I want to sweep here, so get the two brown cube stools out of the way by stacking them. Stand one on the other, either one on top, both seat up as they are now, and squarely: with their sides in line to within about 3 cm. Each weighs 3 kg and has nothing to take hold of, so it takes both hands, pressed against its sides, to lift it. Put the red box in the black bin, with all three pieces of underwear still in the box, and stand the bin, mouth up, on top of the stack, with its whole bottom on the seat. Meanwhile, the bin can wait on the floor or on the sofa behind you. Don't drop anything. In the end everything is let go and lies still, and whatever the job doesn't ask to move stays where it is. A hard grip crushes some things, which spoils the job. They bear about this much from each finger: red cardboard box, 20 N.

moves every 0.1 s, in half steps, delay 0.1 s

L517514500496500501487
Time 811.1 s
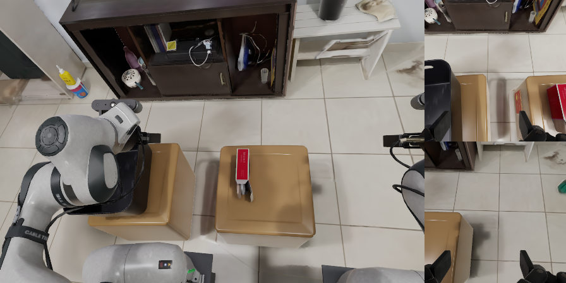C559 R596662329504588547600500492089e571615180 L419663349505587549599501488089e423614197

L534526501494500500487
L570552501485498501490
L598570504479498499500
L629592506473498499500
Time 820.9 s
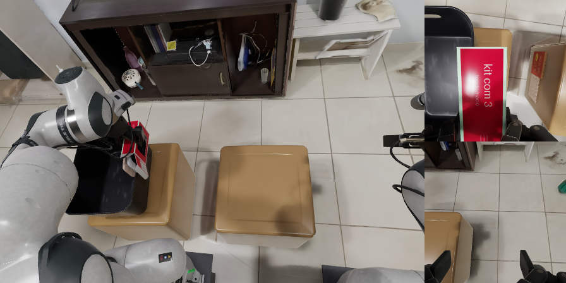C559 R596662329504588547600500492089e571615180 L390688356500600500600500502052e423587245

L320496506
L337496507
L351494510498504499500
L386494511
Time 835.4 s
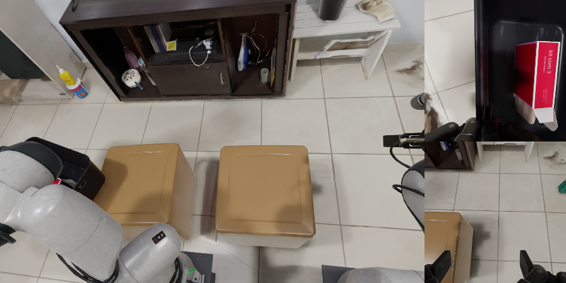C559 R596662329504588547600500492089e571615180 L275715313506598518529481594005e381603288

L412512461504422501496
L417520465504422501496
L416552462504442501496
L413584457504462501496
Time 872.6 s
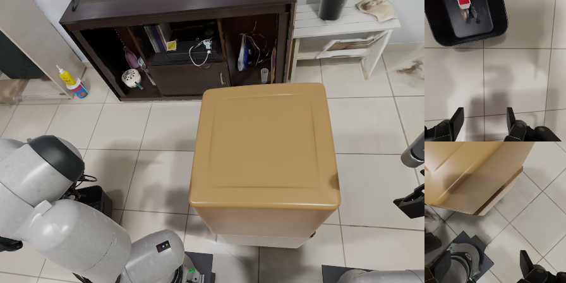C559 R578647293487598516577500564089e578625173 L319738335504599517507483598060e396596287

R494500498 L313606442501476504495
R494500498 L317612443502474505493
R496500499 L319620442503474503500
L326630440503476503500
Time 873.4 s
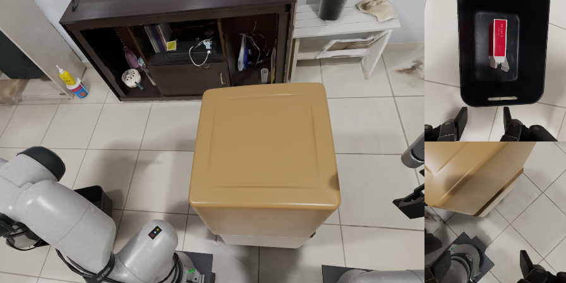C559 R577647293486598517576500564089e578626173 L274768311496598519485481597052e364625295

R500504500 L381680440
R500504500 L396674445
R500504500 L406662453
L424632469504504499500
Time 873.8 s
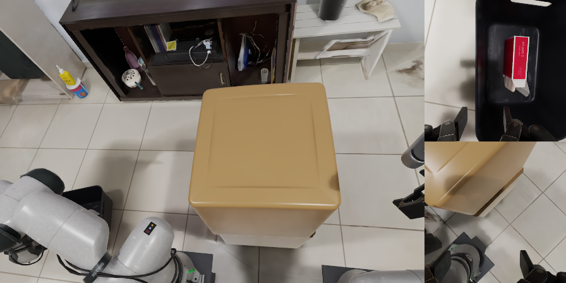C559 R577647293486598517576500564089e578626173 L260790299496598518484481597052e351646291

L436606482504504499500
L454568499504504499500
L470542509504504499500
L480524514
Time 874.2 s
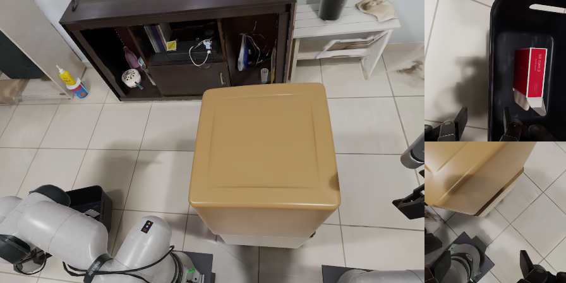C559 R577647293486598516576500564089e578626173 L254801295496598519484481597052e347660287

L488516515
L494514513
L497514509
L497514508
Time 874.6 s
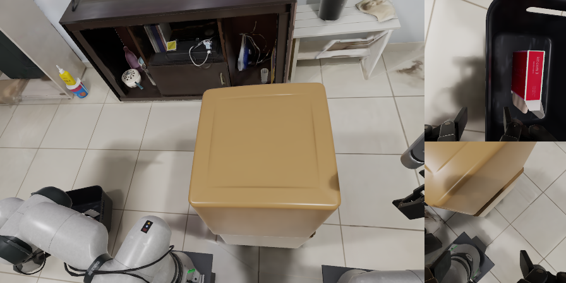C559 R577647293486598516577500564089e578626173 L253802296496598520485479597052e346662286

L497512503
L497508501
hold
hold
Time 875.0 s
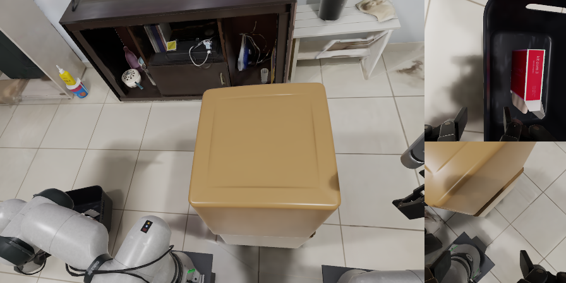C559 R577647293486598516577500564089e578626173 L252804297497598521486479597052e346664286

L500496500
L500496500
L503496499
L503496499
L503496499
L503496499
L503496499
L503496499
L503496499
L503496499
L503496499
L503498499
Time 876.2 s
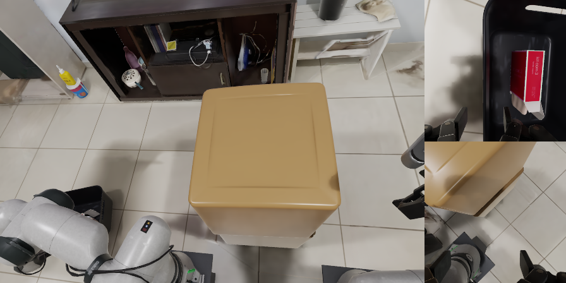C559 R577647293486598516577500564089e578626173 L252804297497598521485479597052e346665286

L503498499
L504498499
L506516502
L506536506
L507558511498498499500
L504578514
L497590520
L488594521
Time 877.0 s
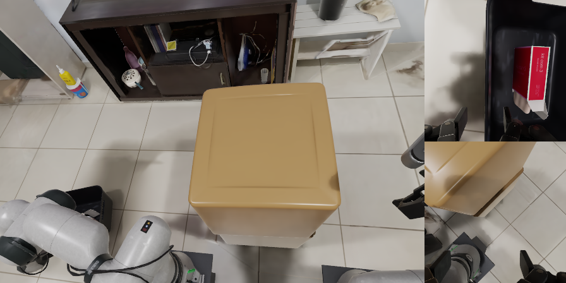C559 R577647293486598517577500564089e578626173 L255809297499598520484480597052e346669286

L483586519
L479576518
L476556513500500506460
L476538509500500506460
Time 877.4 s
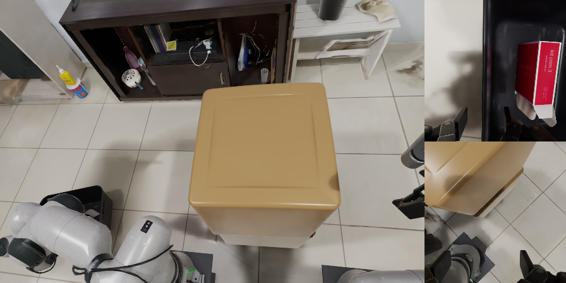C559 R577647293486598517577500564089e578626173 L256818299499598520483480597050e347677286

L478524503500500506460
L479518499501500504463
L482516498501500504473
L484516497501500504483
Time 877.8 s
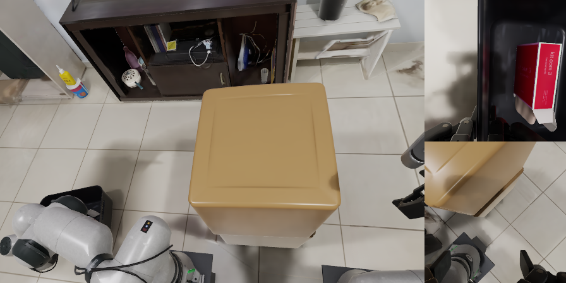C559 R577647293486598517577500564089e578626173 L254819301498598520483480597012e347680286

L488516498501502504493
L491510497e499512489
L491510497
L491510497
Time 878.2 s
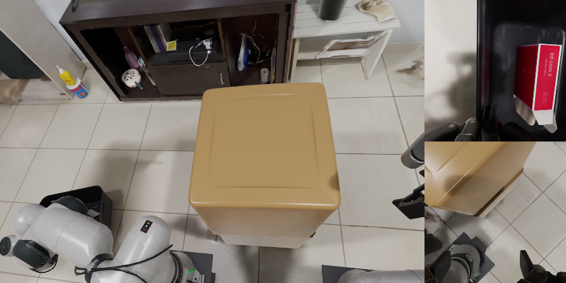C559 R577647293486598517577500564089e578626173 L254820300498598520484480597005e347680285

L491510497
L492510497
L492510497
L492510497
L492510497
L492510497
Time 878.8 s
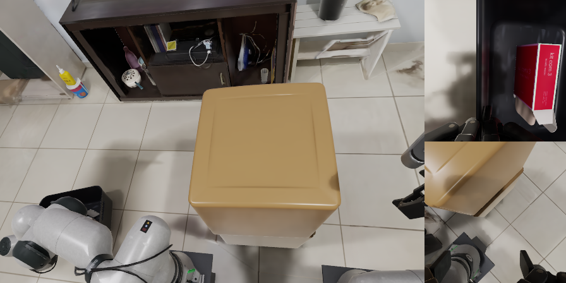C559 R577647293486598517577500564089e578626173 L254820300498598520484480597005e347681285

L492510499
L492510499
L492510499
L492510499
L492510499
L492510499
L492488499
L492466499
L493436502
L494408504
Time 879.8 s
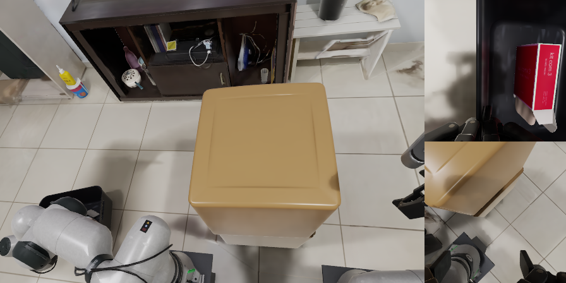C559 R577647293486598517577500564089e578626173 L254819300498598520484480597005e347680285

L498362512
L504324520
L514286528
L525264532
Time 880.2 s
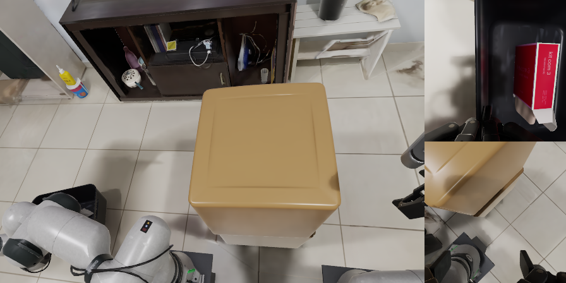C559 R577647293486598517577500564089e579626173 L249805300495598520484480597005e347667287

L551254537
L572254537503500492496
L596262540503508492496
L615270542503518492496
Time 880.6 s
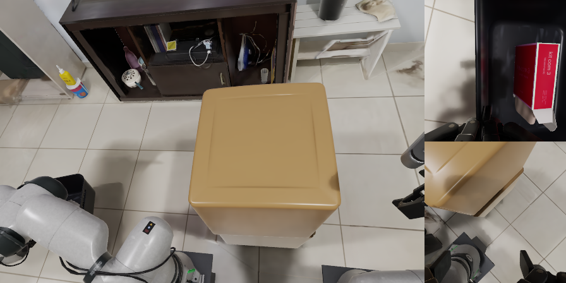C559 R577647293486598517577500564089e579626173 L249775306494598519486480597005e352644291

L634280546503524492496
L646286550505528493496
L653290553505532493496e635312464
L659294553506532494496e642324450
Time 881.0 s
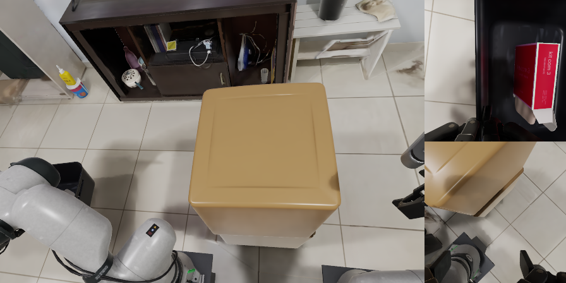C559 R577647293486598517577500564089e579626173 L261748313498598517499483598005e365622292

L662296552508532494496
L663298550508530494496
L663300550508530496496
L660304551508530496496
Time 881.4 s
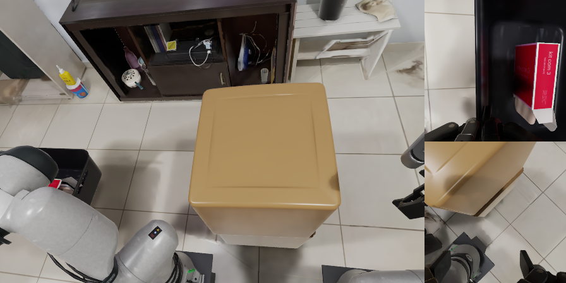C559 R577647293486598517577500564089e579626173 L277722320502599516515484597005e380604286

L660306551508530494496
L658310550508530494496
L654312549508530494496
L652314550510532497496
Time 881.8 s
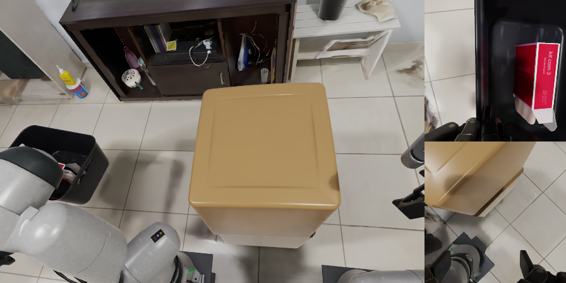C559 R577647293486598517577500564089e579626173 L291700327505599516528484595005e394593277

L651316552510532497496
L651318552510532497496
L649320554508532496496
L643318552508532496496
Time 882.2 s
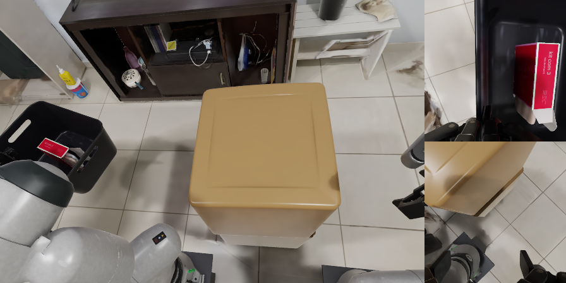C559 R577647293486598517577500564089e579626173 L308675334508598516542483589005e406588267

L636318553505534498496
L632318554505534498496
L636322553505534498496
L639326552505534498496
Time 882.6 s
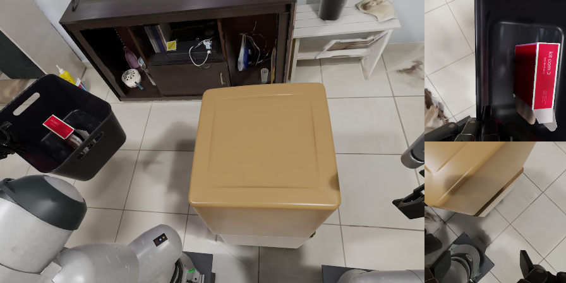C559 R577647293486598517577500564089e579626173 L326651342511598515555482581005e414586260

L649334545505536498496
L658342540503538497496
L670356534503540497496
L681368527503540497496
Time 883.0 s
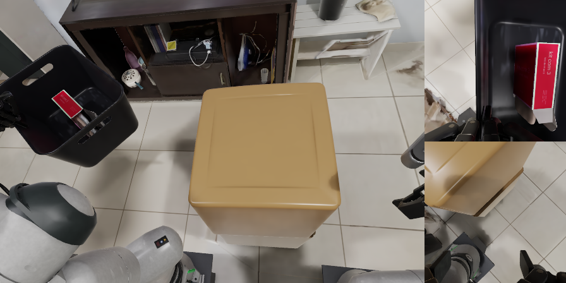C559 R577647293486598517577500564089e579626173 L345629348513598513568482571005e418586258

L694388520506542496496
L703402513506544496496
L711422503506546494496
L718436495507546492496
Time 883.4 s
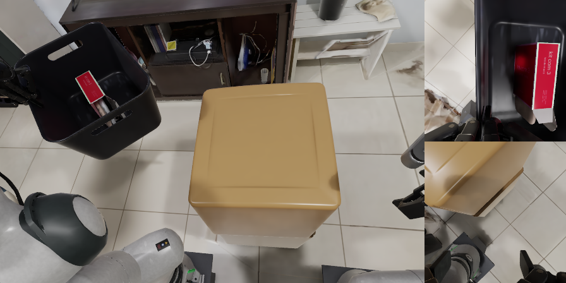C559 R577647293486598517577500564089e579626173 L370614352514599509581484556005e422586255

L723454486505544491496
L725468480505544491496
L727484473505542491496e522512425
L727496466506542489496e518514424
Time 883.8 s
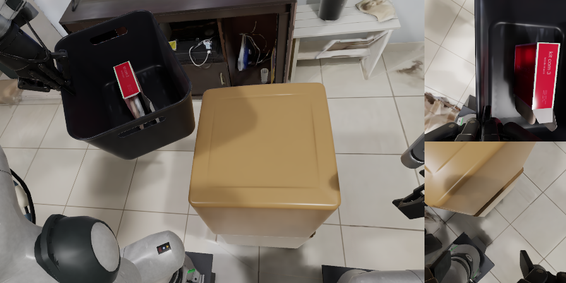C559 R577647293486598517577500564089e579626173 L403607352515599505592485536005e427586249

L727500462504542489496
L726502459504542489496
L722502458504540489496
L721502460504540489496
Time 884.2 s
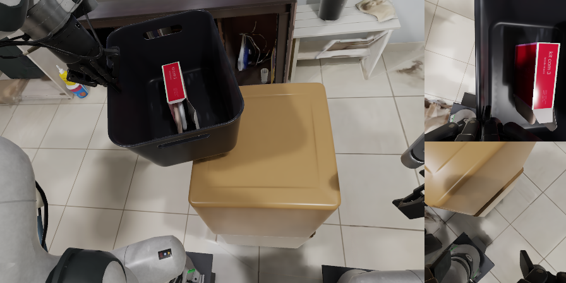C559 R577647293486598517577500564089e579626173 L433608349516599501597484517005e430588243

L710502461504538489496
L702500466504538489496
L672502473504534489496
L645504478504528489496
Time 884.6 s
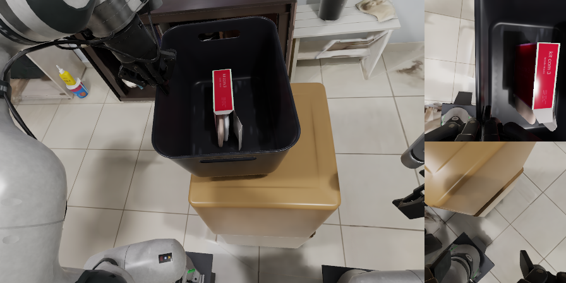C559 R577647293486598517577500564089e579626173 L461609344515599498599485500005e431588241

L602518487502520488496
L572532493503512486496
L548536495501506485496
L535536495501504485496
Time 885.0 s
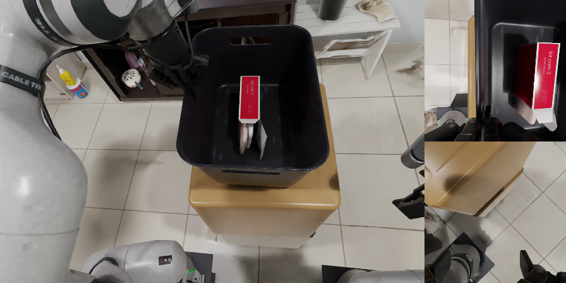C559 R577647293486598517577500564089e579626173 L471614343515599497599485493005e432588240

L529530491502504488496
L528522486504504489496
L527514484504506489496
L526510481503506491496
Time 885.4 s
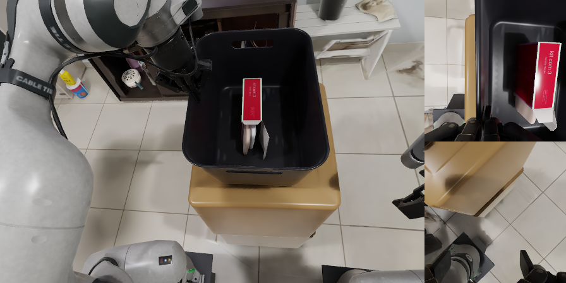C559 R577647293486598517577500564089e579626173 L472617344516599497598483494005e432588240

L526508481503506491496
L525508483503506491496
L525508483503506491496
L525506483503506491496
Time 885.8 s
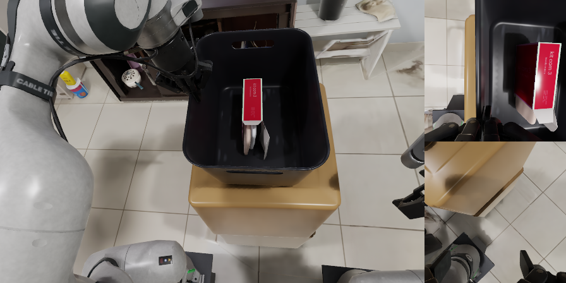C559 R577647293486598517577500564089e579626173 L472618344517599497598483494005e432589239

L520506484503506492496
L512502485502506494496
L505498491
L499496497
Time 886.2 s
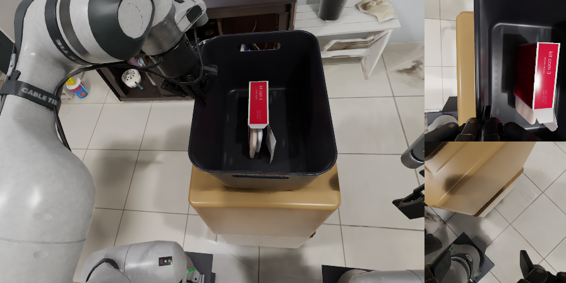C559 R577647293486598517577500564089e579626173 L475619342520598498598480492005e432589237

L497494503
L498494506
L500494506
L501494504
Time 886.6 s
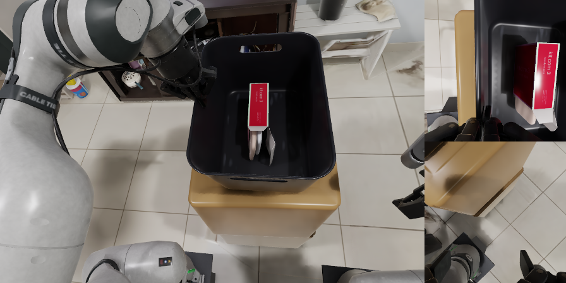C559 R577647293486598517577500564089e579626173 L475619341520598498597480491005e431589236

L501494504
L501494504
L501494504
L501494503
L503496503
L503496503
L503500503
L501504503
L501508503
L501510503
L501510503498500499540
L502510501498500499540
L500510500497500501540
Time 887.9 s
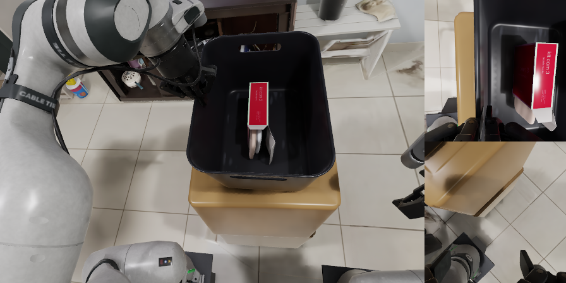C559 R577647293486598517577500564089e579626173 L475618342522598499597478490018e431589236

L494516498497500503533
L495520496496500505523
L495520496496500505513
L495518496
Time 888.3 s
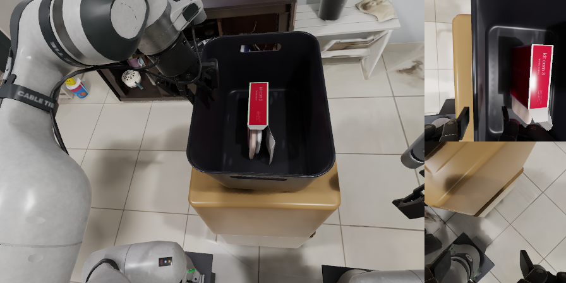C559 R577647293486598517577500564089e579626173 L475618343523597499597477491050e431589236

L495516496
L496512494
L493508495
L493504495
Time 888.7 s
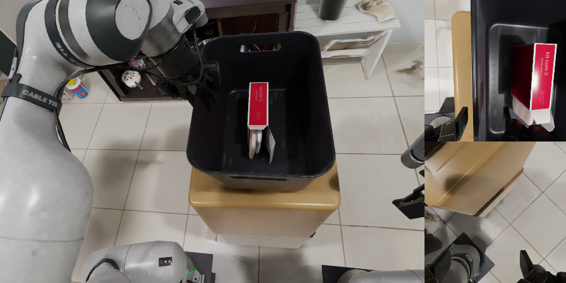C559 R577647293486598517577500564089e579626173 L476620342522598497597478491050e431589237

L494500498
L495498496
L497498497
L492476497
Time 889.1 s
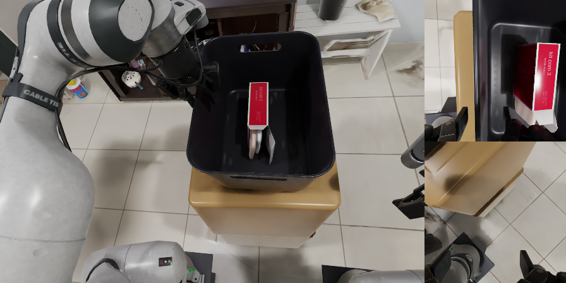C559 R577647293486598517577500564089e579626173 L475620343521598497597479491050e431589237

L490454499
L477412498
L467376503
L432388514
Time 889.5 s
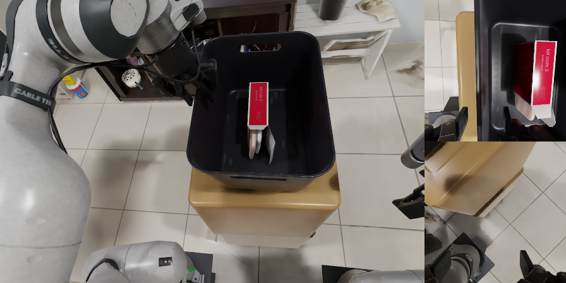C559 R577647293486598517577500564089e579626173 L474615341520598498598480490050e431589237

L402414525
L403452530
L414476528
L449488520
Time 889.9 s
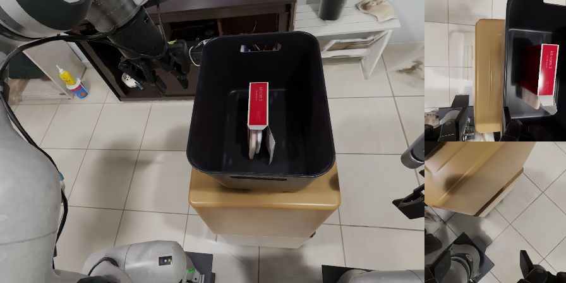C559 R577647293486598517577500564089e579626173 L461603342520598500598480492050e430588240

L474490514
L490490509
L495488507
L495488507
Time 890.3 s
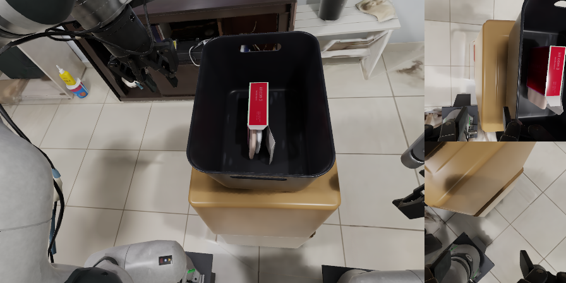C559 R577647293486598517577500564089e579626173 L457604343520598498598480493050e429588242

L495490507
L495492509
L495494507
L496496505
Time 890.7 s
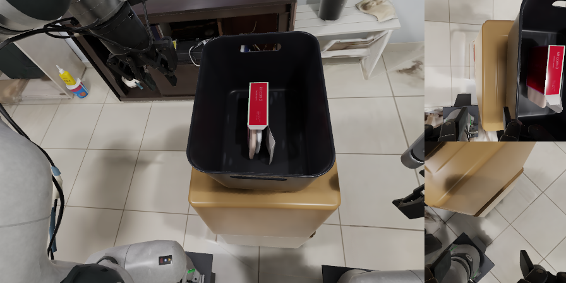C559 R577647293486598517577500564089e579626173 L456602344520598498597480491050e429587243

hold
hold
hold
hold
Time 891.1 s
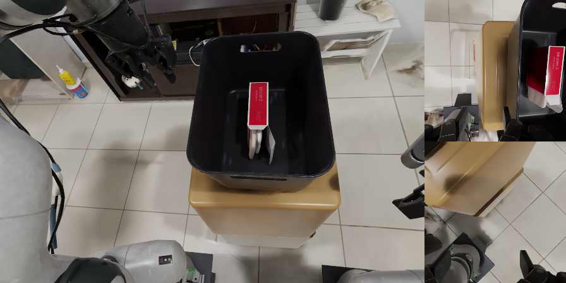C559 R577647293486598517577500564089e579626173 L456602344520598497597479491050e429587244

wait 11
L500504500
L502504501
L500504500
hold
hold
hold
hold
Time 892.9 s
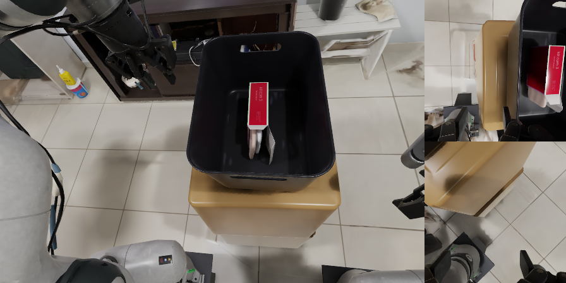C559 R577647293486598517577500564089e579626173 L456602344520598497597480491050e429587244

hold
hold
hold
hold
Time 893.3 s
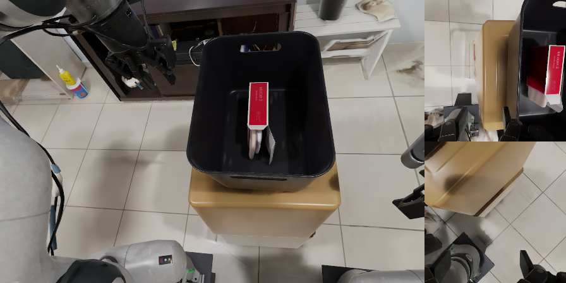C559 R577647293486598517577500564089e579626173 L456602344520598497597480491050e429587244

hold
hold
hold
hold
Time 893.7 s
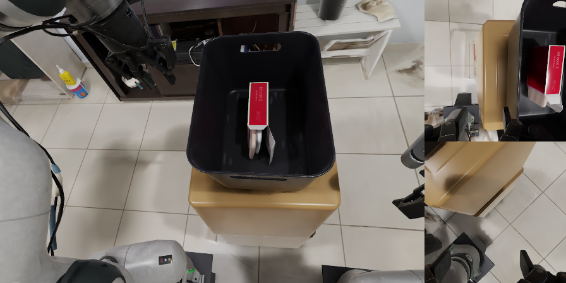C559 R577647293486598517577500564089e579626173 L456602344520598497597480491050e429587244

done
